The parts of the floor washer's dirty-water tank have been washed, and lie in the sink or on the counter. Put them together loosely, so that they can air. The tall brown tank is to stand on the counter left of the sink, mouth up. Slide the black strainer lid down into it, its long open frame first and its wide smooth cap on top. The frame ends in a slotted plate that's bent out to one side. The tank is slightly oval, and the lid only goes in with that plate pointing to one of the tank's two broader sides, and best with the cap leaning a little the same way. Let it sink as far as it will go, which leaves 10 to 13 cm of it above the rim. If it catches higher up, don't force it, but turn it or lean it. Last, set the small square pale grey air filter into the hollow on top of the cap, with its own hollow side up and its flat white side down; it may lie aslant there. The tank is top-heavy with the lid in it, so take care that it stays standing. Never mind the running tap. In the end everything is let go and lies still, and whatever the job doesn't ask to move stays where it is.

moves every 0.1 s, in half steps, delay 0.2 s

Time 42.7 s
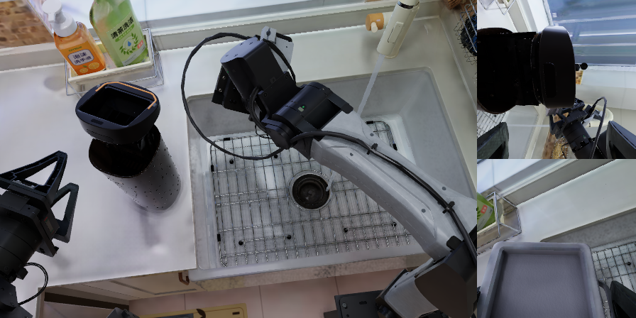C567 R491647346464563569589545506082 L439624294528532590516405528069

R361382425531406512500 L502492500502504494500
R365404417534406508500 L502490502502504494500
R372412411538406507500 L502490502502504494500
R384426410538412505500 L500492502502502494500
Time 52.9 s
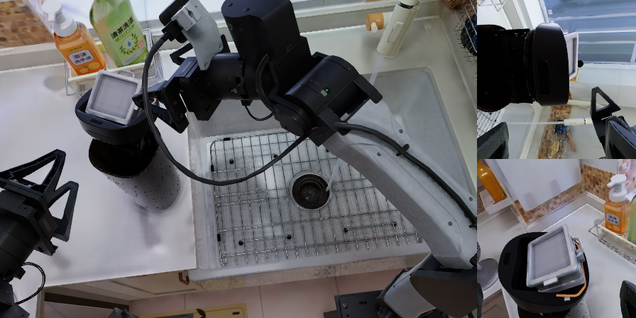C567 R467616324410537524535528589097 L439623294530530591514405527069

hold
hold
hold
hold
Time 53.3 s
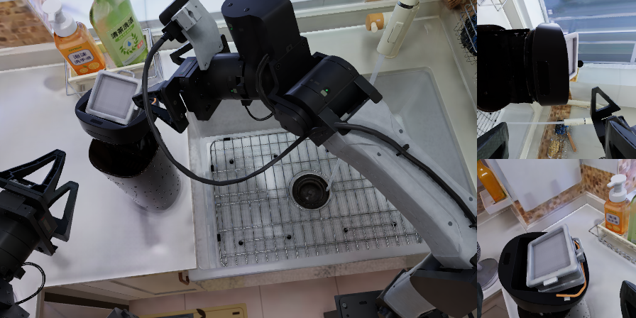C567 R467616324410537524535528589097 L439623294530530591514405527069

done
